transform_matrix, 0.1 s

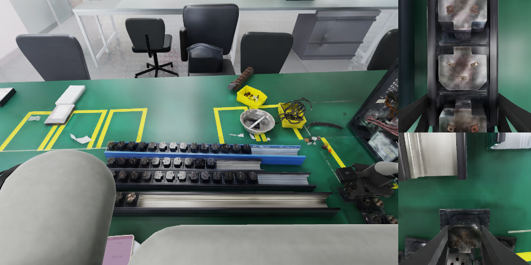R 373 -443 64, 2 19 -98, 100 -2 1, 31. L 350 479 48, -1 -43 -90, -100 1 1, 62. Base. Camera 62 60 670, 70 0 -72, 0 -100 0
right matrix: 0.022 1.000 0.017 0.373 0.982 -0.025 0.187 -0.443 0.187 0.013 -0.982 0.064; gripper: 0.031
left matrix: -0.001 -1.000 -0.010 0.350 -0.902 0.005 -0.432 0.479 0.432 0.009 -0.902 0.048; gripper: 0.062
base: 0.000 0.000 0.000

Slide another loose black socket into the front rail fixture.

right matrix: 0.013 1.000 0.018 0.363 0.983 -0.016 0.185 -0.441 0.185 0.015 -0.983 0.065; gripper: 0.000
left matrix: -0.004 -1.000 -0.003 0.352 -0.900 0.005 -0.435 0.478 0.435 0.001 -0.900 0.050; gripper: 0.021
base: 0.000 0.000 -0.001
